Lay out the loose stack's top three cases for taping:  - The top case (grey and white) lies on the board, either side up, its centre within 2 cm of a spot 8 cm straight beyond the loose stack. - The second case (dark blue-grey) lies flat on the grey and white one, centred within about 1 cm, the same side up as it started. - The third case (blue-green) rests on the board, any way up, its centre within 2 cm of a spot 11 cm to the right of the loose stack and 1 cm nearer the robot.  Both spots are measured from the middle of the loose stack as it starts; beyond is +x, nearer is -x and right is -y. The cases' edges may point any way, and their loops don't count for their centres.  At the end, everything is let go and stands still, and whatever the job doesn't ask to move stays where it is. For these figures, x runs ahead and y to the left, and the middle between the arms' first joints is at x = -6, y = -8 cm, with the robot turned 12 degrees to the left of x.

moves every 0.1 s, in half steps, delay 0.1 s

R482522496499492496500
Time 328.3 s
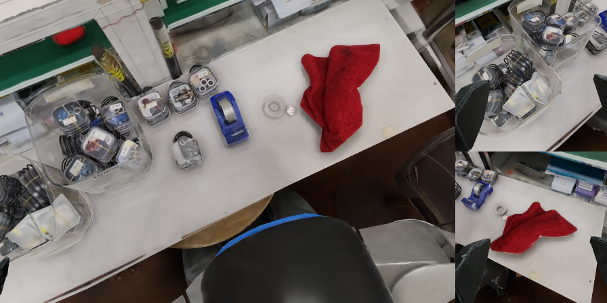C579 R582612298436558551564503577083e598603236 L421616238514559580599498485082e451603179

R466544495498484493500
R446560490497476489500
R436560489497474489500
R432560488497474489500e499502489
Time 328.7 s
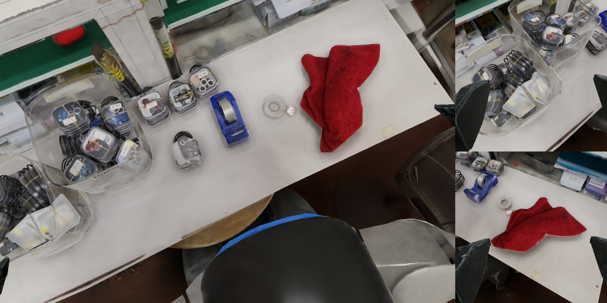C579 R575621297434562544556501583083e597605235 L421616238514559580599498485082e451603179

R451542490498482493500e501494492
R449538489499482496500
R440536490499480496500
R429548487498478493500
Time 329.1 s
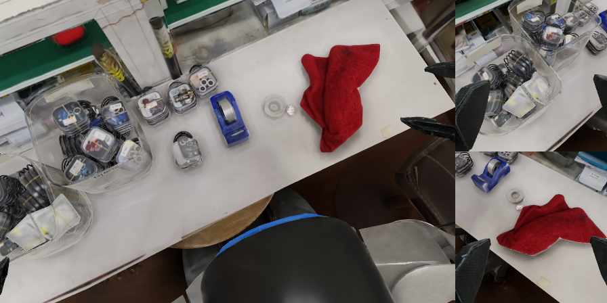C579 R566629295433565536547499588083e597605235 L421616238514559580599498485082e451603179

R447534489497484495500
R445532488497484495500
R439534488498482493500
R425542485498478493500
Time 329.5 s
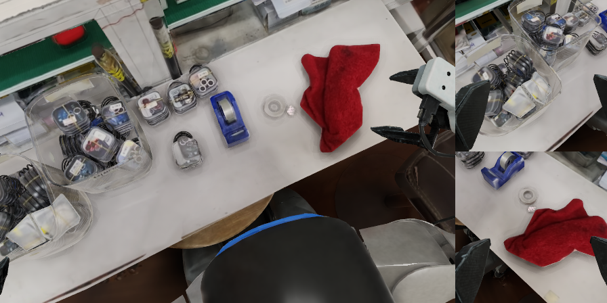C579 R556635294433569529537498593083e597606237 L421616238514559580599498485082e451603179

R448532487497486495500
R446532486496486494500
R437534485496484494500
R424538483496480492500
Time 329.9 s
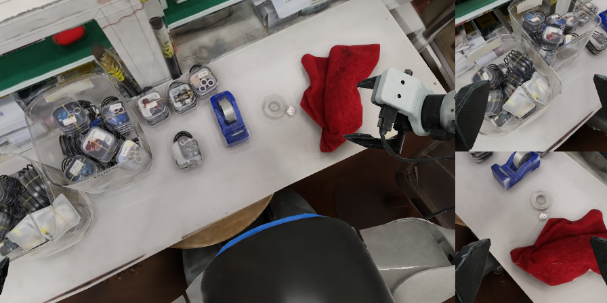C579 R546640293434572522528496596083e597605242 L421616238514559580599498485082e451603179

R447530482495488496500
R447530482493488496476
R438532483493486496476
R424538481494482492486
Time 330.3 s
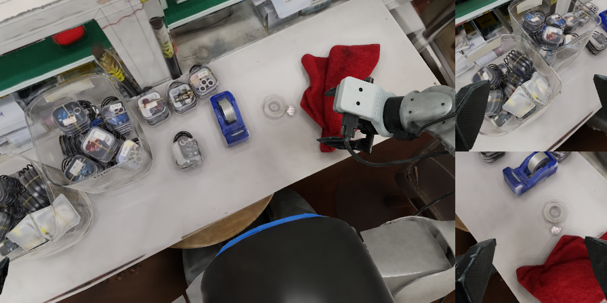C579 R536644292435574516518495598061e595603251 L421616238514559580599498485082e451603179

R448534478491488495500
R452538473489490494500e476490553
R443540475490488492500e469532561
R431542473489484488500
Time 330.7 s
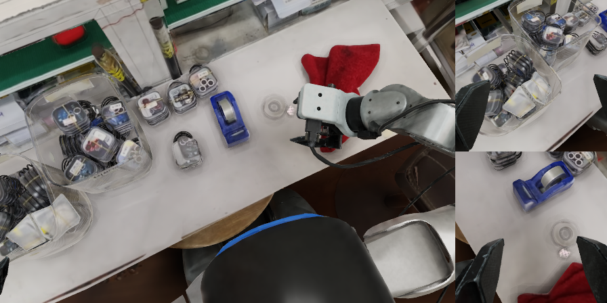C579 R523647291434575512509492599060e590602263 L421616238514559580599498485082e451603179

R463550466484490486500
R467546472489490484500
R453536482496486486500
R427530484497480489500
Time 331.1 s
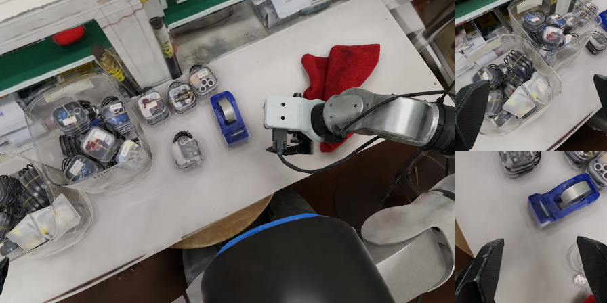C579 R513653286437578501500499600060e582610273 L421616238514559580599498485082e451603179

R461530491498488487500
R460528493500490487500
R447524495502488488500
R421520490501482492500
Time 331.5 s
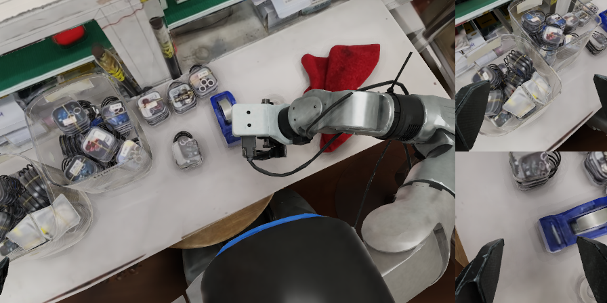C579 R503657283442581494491501600060e571616280 L421616238514559580599498485082e451603179

R454518499501488490500
R452518499503488491500
R444514496503486491500
R431512492503482492500
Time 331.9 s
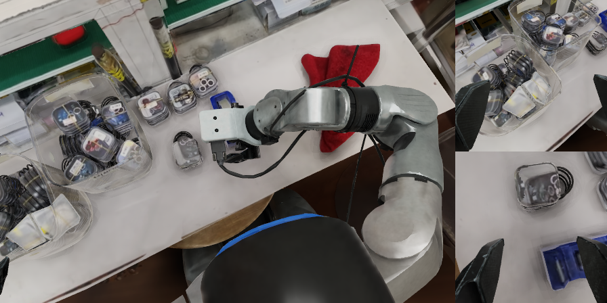C579 R492660282447584489483502598060e558618285 L421616238514559580599498485082e451603179

R448512499503486492500
R456508500504488495500
R460504499503490497500
R465500499504490499500
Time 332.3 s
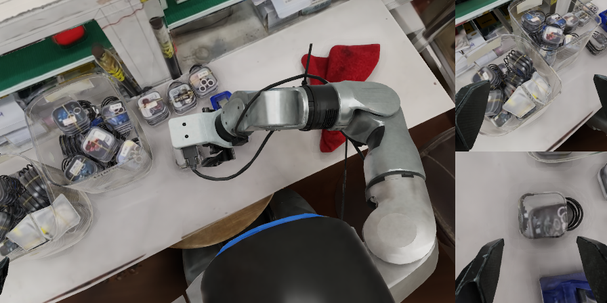C579 R485663281452586485477504597060e548618286 L421616238514559580599498485082e451603179

R468496500504492499500
R474494502504492499500
R480492502504494501500
R487496502504496501500
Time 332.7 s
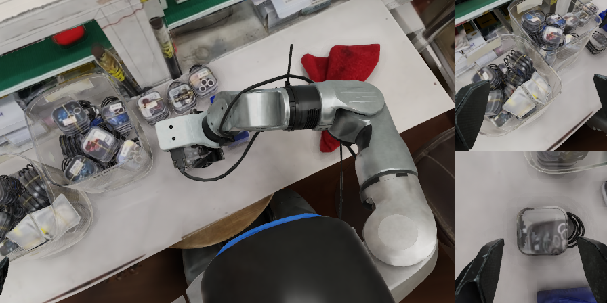C579 R482665281454587484474505597060e544617286 L421616238514559580599498485082e451603179

R489498501505496504500
R489500501505496504500
R491502501505496504500
R491502501505496504500
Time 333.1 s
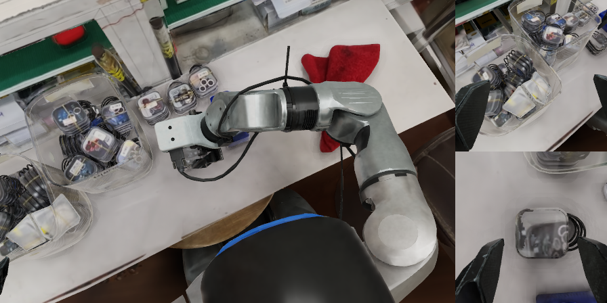C579 R482666281453587484474504596060e543618286 L421616238514559580599498485082e451603179

R491498501
R491494501
R491490501
R491490501
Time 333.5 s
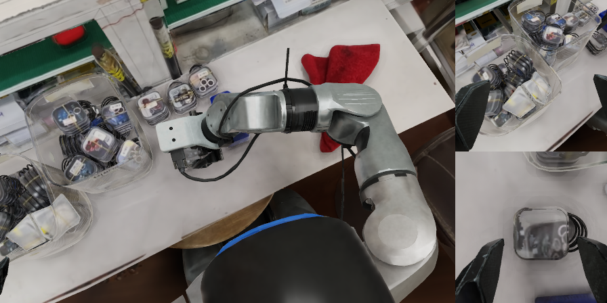C579 R482667281453587484474504596060e543618286 L421616238514559580599498485082e451603179

R491490501
R491490501
R494492500
R494494500
R496496499
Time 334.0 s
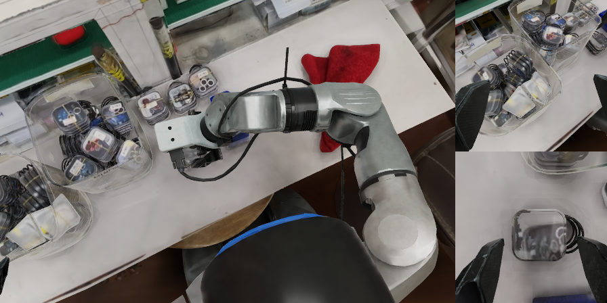C579 R481666281452587484473503596060e543618286 L421616238514559580599498485082e451603179

hold
hold
hold
R494512498
R491526497
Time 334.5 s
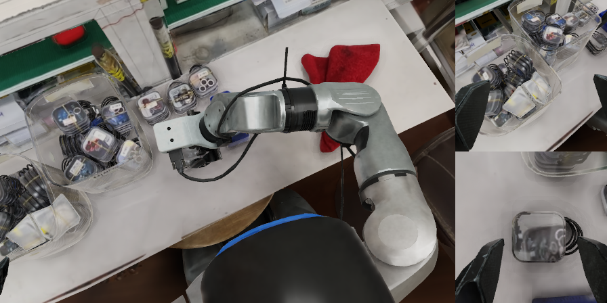C579 R480666281452586484472502596060e543618286 L421616238514559580599498485082e451603179

R492530497
R499530502
R503518503
R501512503
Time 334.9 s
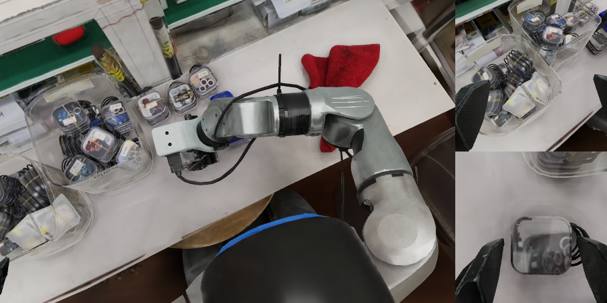C579 R479670280452586484472502596060e542620285 L421616238514559580599498485082e451603179

R504508501499502497484
R504506501499504497484
R503506499499502497491
R503504499499502497495
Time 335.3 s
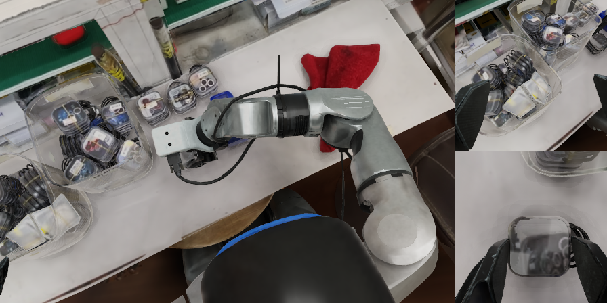C579 R479671281452586485472501596050e542620285 L421616238514559580599498485082e451603179

R504504499498502499495
R504504499498502499495
R502494501498502499505
R503486499
R502482501499510497500
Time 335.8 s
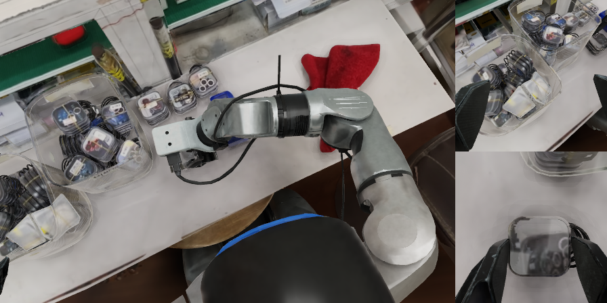C579 R480671281453587485473502596050e542620285 L421616238514559580599498485082e451603179

R499480502500516500500
R494480506501528503500
R496482507501538504500
R496484513501542504500
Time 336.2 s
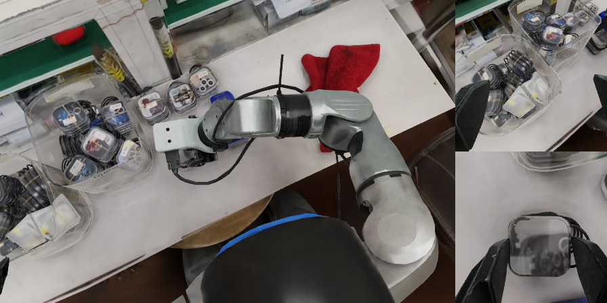C579 R480669281452587492488502599050e541623283 L421616238514559580599498485082e451603179

R496484518501544503500
R496486524501544503500
R498490525501544503500
R502492532502544501500
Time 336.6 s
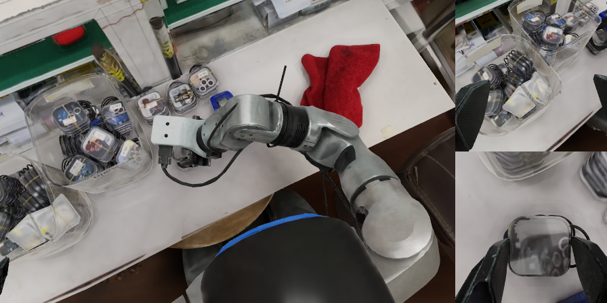C579 R479668284451587505515502599050e538630278 L421616238514559580599498485082e451603179

R502494532502544501500e482518477
R501494530500544500500
R498496525499544502500
R496494524499542502500
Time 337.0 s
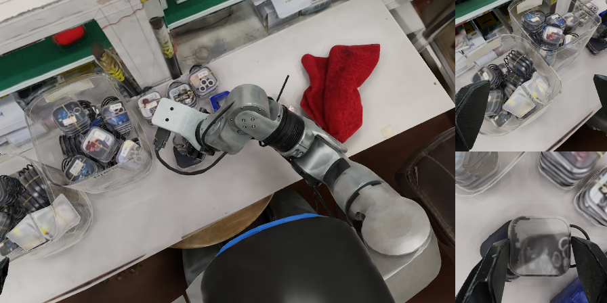C579 R479668290455587520541501591050e534634273 L421616238514559580599498485082e451603179

R499494527501542503500
R500494525501542503500
R499496523501544503500e494504492
R497494522501544503500e497500497
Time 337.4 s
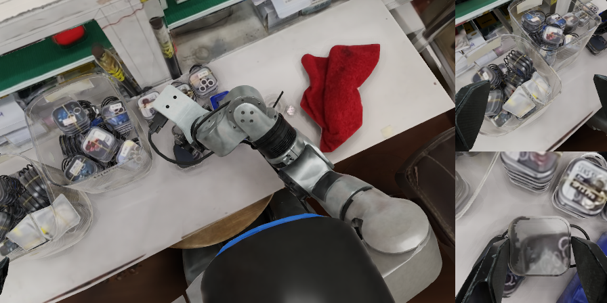C579 R480667295462587531564500577050e531636269 L421616238514559580599498485082e451603179

R494496517502542501500
R487494506501540503500
R492494506501542503500
R497496508502528501500e491502490 Le500500500
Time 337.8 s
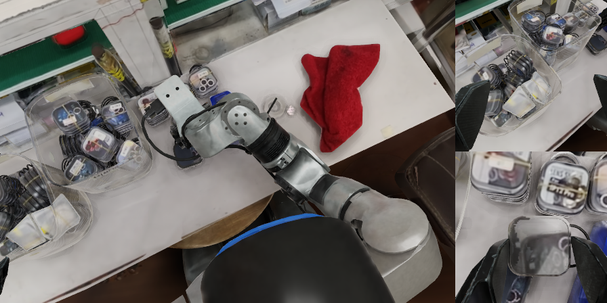C579 R480668297472587540582501557050e529637267 L421616238514559580599498485082e451603179

R496494505504524501500
R494494500504512499500e498498499 Le500500500
R487492496503516503500
R492498497504508501500
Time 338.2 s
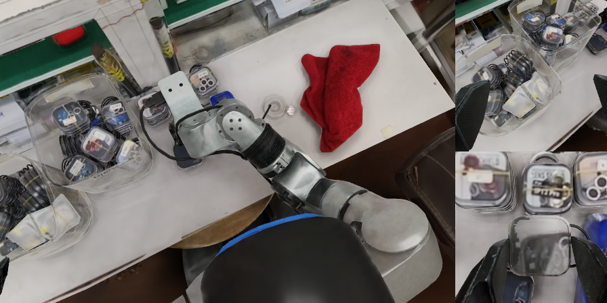C579 R481668299478587544589500545050e528637265 L421616238514559580599498485082e451603179

R489500494
R491506495
R493508496
R493508496
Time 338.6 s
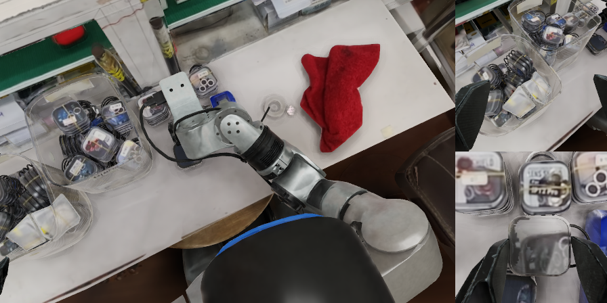C579 R481669299479587544591501542050e528637265 L421616238514559580599498485082e451603179

R491502495
R491498497
R492496497
R491494497
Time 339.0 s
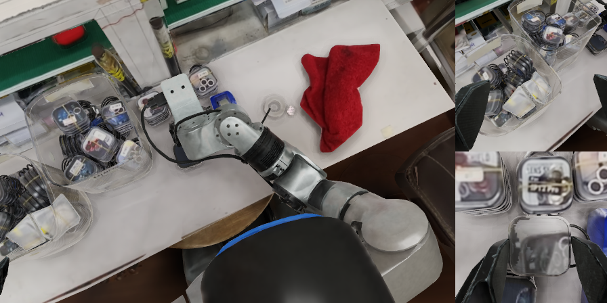C579 R481671299479588544591501542050e529638265 L421616238514559580599498485082e451603179

R491492497
R491492495
R492492497
R492494497
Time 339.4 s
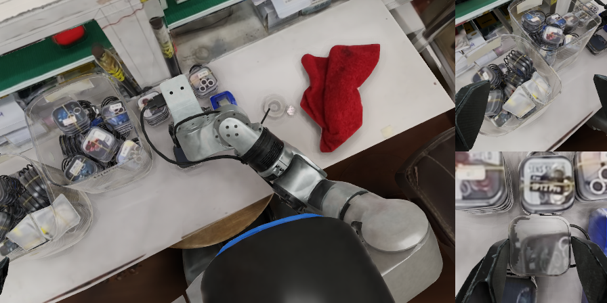C579 R480670298479587544590500544050e529638265 L421616238514559580599498485082e451603179

R496496499
hold
hold
hold
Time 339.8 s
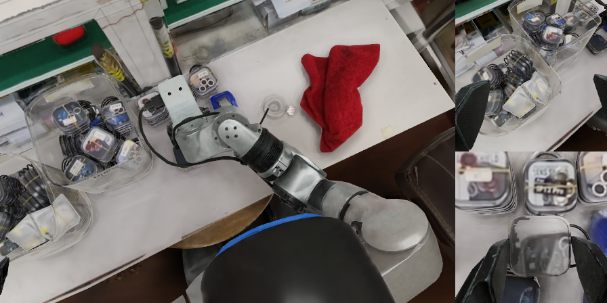C579 R480670298478587545590500544050e528637265 L421616238514559580599498485082e451603179

hold
R503504503485500493500
R508508507471500486500
R510516501456500479500
R511524493453502478500
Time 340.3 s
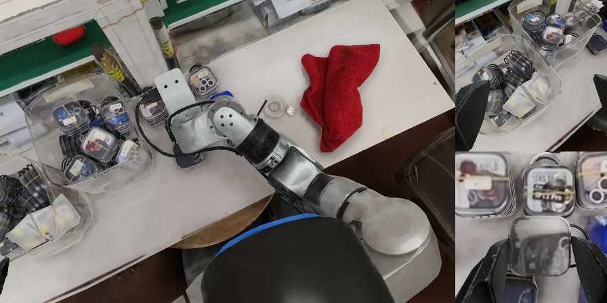C579 R479669300483592536589499545050e525632269 L421616238514559580599498485082e451603179

R508522496465502486500
R505520504479502493500
R501512511490502499500
R499506516
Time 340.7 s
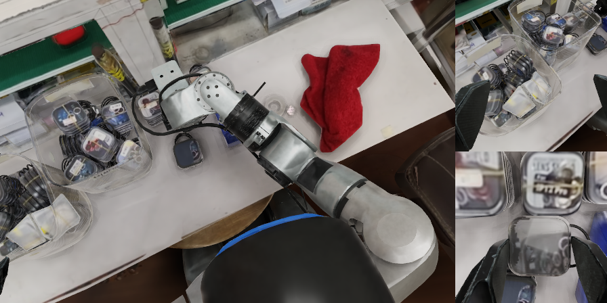C579 R479671300488597522589501545050e523626273 L421616238514559580599498485082e451603179

R500506513513504504500
R504508508528502511500
R499506508540502520500
R492498510545500522500
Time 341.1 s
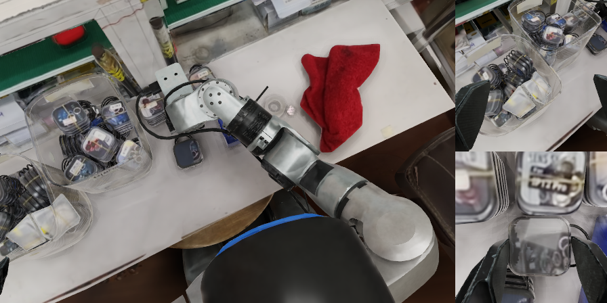C579 R480675300484594531590500544050e525630271 L421616238514559580599498485082e451603179

R494504511533500515500
R495510509518500508500
R497514508508500503500
R501516504
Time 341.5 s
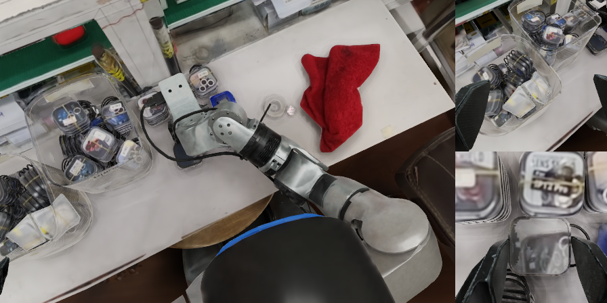C579 R479676301477587544589500545050e529636267 L421616238514559580599498485082e451603179

R505516504
R508512503
R508508503499502497514
R506506502498502499510
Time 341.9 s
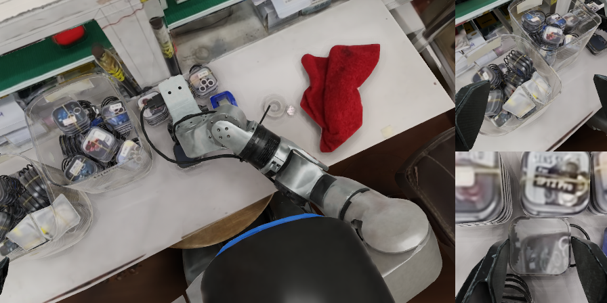C579 R479677301478587545589500545053e529637267 L421616238514559580599498485082e451603179

R506506502498502499505
R506504502
R504504501
R504504501
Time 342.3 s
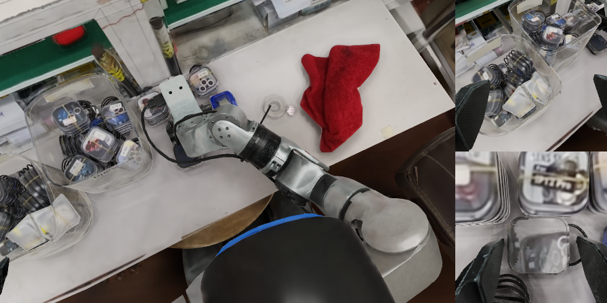C579 R479678301478587545589500545059e529637267 L421616238514559580599498485082e451603179

R502500501
R502496501
R500482500
R498468499
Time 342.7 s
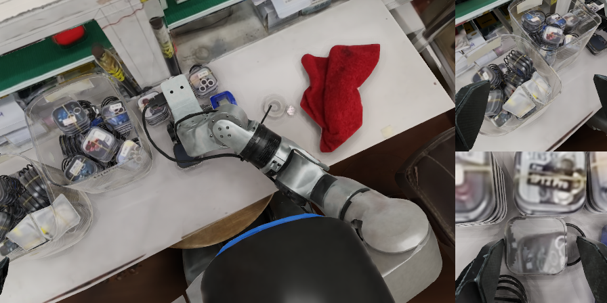C579 R480677302479587545590499544059e529636267 L421616238514559580599498485082e451603179

R492460493499490502500
R485458489499482502500
R486458485499468502500e494492506
R492460487499460502500e502490513
